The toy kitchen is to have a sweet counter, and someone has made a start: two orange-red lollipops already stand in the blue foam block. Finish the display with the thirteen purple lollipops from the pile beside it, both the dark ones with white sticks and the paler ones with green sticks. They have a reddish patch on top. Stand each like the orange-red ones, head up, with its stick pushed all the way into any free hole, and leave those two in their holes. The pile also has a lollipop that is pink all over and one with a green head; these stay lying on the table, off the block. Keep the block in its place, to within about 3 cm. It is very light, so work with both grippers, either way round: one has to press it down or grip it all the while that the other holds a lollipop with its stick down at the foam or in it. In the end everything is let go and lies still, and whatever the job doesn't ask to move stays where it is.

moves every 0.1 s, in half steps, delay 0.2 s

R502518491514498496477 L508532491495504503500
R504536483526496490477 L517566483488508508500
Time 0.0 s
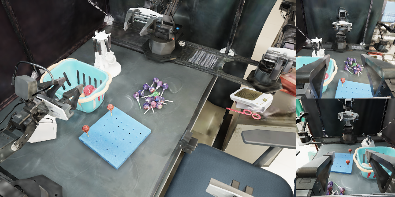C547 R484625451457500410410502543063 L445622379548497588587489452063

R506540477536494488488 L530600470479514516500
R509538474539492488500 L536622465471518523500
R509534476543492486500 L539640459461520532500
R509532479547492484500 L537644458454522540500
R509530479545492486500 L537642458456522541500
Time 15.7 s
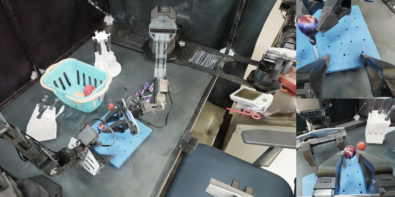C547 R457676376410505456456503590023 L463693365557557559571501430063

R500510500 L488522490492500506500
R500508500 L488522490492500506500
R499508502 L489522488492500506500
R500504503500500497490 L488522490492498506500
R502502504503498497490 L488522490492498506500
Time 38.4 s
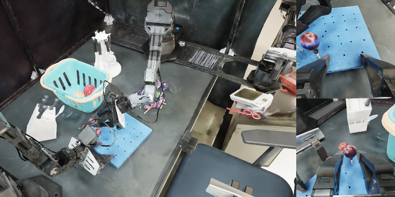C547 R448678384408534479481510598025 L463693365557557559571501430063

R503526500501500493490 L488524490492500506500
R502524501501500493490 L488522490492498506500
R502526501501500493490 L488520490491498508500
R502524501501500493490 L488520490491498508500
R503524500501500493490 L488520490492498506500
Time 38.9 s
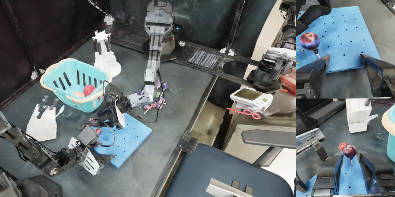C547 R448678384408534479481510598025 L463693365558557559571501430063

R503526500501500493490 L488522490492498506500
R502524501501500493490 L486524489492498506500
R503504500501498493490 L488524490492500506500
R503482500501494493490 L486524489492498506500
R509486508498498512490 L488522490492498506500
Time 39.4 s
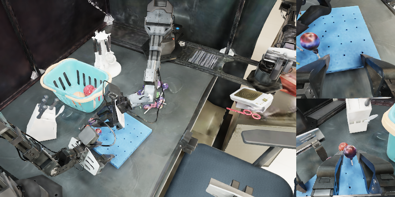C547 R448678384409535479481510598025 L463693365557557559571501430063

R515492513495504532490 L488522490491498508500
R529490506488502547490 L488522490491500508500
R543492499487496551490 L488522490491500508500
R534490494490494534490 L488522490492498506500
R518494494497496516490 L488520490492498506500
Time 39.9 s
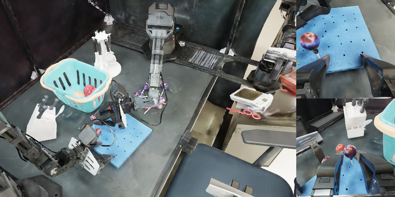C547 R451677386403513479480512597025 L463693365558557559571501430063

R503494497 L488522490492498506500
R500496500 L488524490492498506500
L488524490492498506500
L488522490492500506500
L486522489491500508500
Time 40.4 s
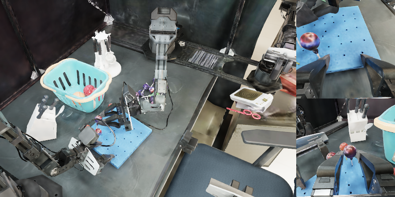C547 R453676386403506477478512597025 L463693365557556559571501430063

L486520489491498508500
L488518490491498508500
L486522489491498508500
L488524490492498506500
L486526489492498506500
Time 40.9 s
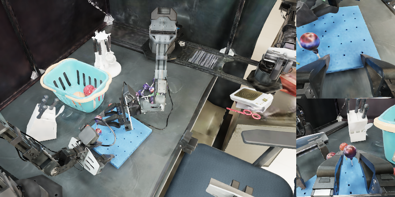C547 R453676386403506477478512597025 L463693365557557559571501430063

L488526490492500506500
L486526489492498506500
L488522490492498506500
L488520490491498508500
L488520490491500508500
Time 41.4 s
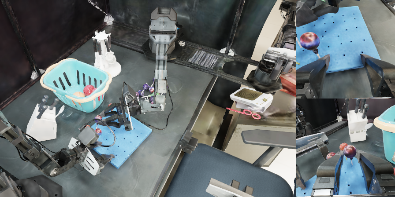C547 R453676386403506477478512597025 L463693365558556559571501430063

L488520490491500508500
L486522489492498506500
L488522490492498506500
L486524489492498506500
R498502499499502502490 L486526489492500506500
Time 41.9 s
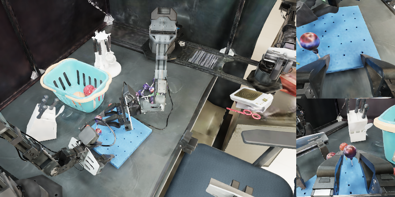C547 R453676386403506477478512597025 L463693365557557559571501430063

R494504498497504503490 L488524490492500506500
R497508497 L488522490491498508500
R500508497 L488522490491498508500
R501510498 L488520490491498508500
R498510499 L486520489491498508500
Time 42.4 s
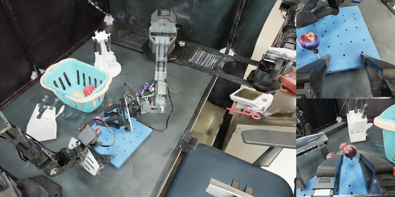C547 R453677385403505478479513597025 L463693365558557559571501430063

R498510499 L488522490492498506500
R500508500 L489522488492500506500
R503504503501498498490 L486524489492498506500
R503498503 L486524489492498506500
R502500504503498497490 L486524489492498506500
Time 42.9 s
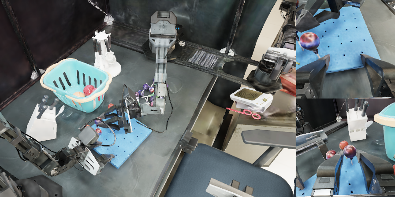C547 R453678385403505478479513597025 L463693365557557559571501430063

R499500504 L486524489491500508500
R495502503503500490490 L488522490491498508500
R492500501503500484490 L488522490491500508500
R484502497504500473490 L486522489491498508500
R478504498509500464490 L488520490492498506500
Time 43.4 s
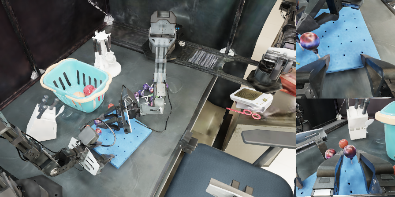C547 R452680385403509477479512597025 L463693365557557559571501430063

R478508495508500462490 L486522489492498506500
R478514498505502463490 L489522488492500506500
R487508500502502476490 L488524490492498506500
R492502501500502487490 L488522490492498506500
R496502502499502494490 L488524490492498506500
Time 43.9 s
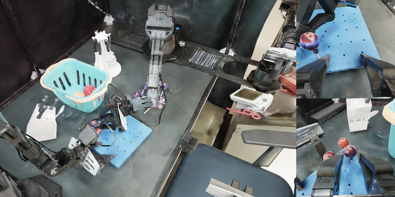C547 R449681384408532479481511598025 L463693365557557559571501430063

L486522489491500508500
L486522489491500508500
L488520490492498506500
L488522490492498506500
L488522490492498506500
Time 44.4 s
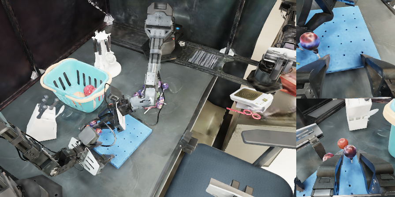C547 R449681384408534479482511598025 L463693365558557559571501430063

L488524490492498506500
R499496502500500497514 L488524490492498506500
R499490502501500498509 L488524490492498506500
R519474505500496500506 L488522490491498508500
R539456509499492502500 L488520490491500508500
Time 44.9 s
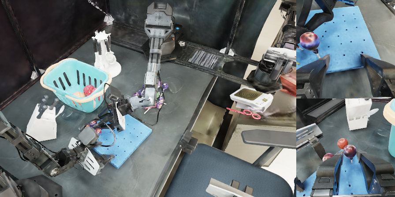C547 R449682384409535479482511598034 L463693365557556559571501430063

R563448518511464506500 L489520488491500508500
R585452523524438509500 L486520489492498506500
R590464530540422515500 L488522490492498506500
R584476536550414521500 L488522490492500506500
R576488537558414524500 L488524490492500506500
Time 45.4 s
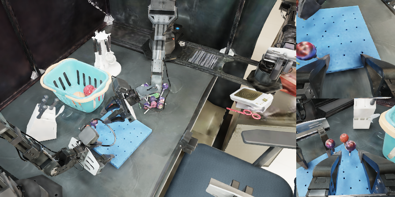C547 R460675389417536458454497589033 L463693365557557559571501430063

R570494537561416527500 L486526489492498506500
R565498535560418531500 L488524490492498506500
R556500536559422533500 L488522490492498506500
R552504535555420534500 L488522490491498508500
R552504535549418535500 L488520490491498508500
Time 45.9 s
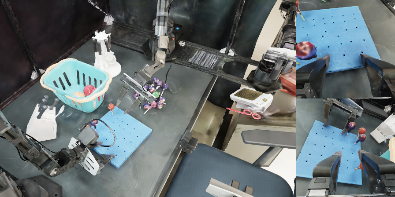C547 R476672395445548431418451531033 L463693365558556559571501430063

R550506533543416536500 L486520489491498508500
R549510535543414536500 L486522489491500508500
R548514537542412537500 L489524488492500506500
R548514537540414536500 L488524490492498506500
R548516537540412533500 L488522490492498506500
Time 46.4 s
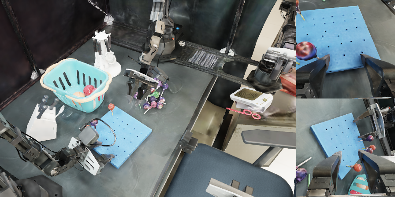C547 R487672401478562425442430459033 L463693365557557559571501430063

R548516537540410533500 L488522490492498506500
R543508530537412530500 L486522489492498506500
R543506530538410529500 L488520490492498506500
R543506530537410528500 L488522490492500506500
R545512534538410526500 L488522490492500506500
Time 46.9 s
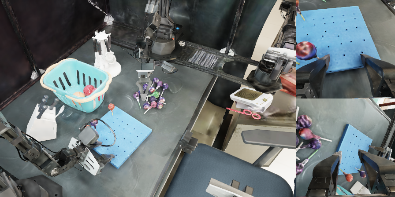C547 R498674409507581442507441419033 L463693365557557559571501430063

R546516535542410524500 L488522490492498506500
R552516538545408524500 L486522491492498506500
R559516538545408524500 L488522490492498506500
R559514541546408522500 L486524489491498508500
R559514541542414521500 L488522490492498506500
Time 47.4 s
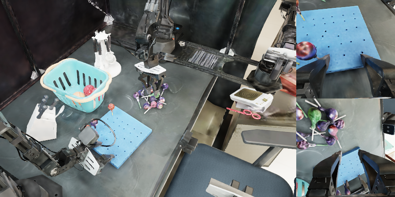C547 R507674417517596479571474435033 L463693365557557559571501430063

R558514543540420520500 L488522490492498506500
R554512539534432518500 L488522490492498506500
R549512535530442514500 L486524489491500508500
R529512521519466508500 L486524489491498508500
R514510509510484503500 L488524490492498506500
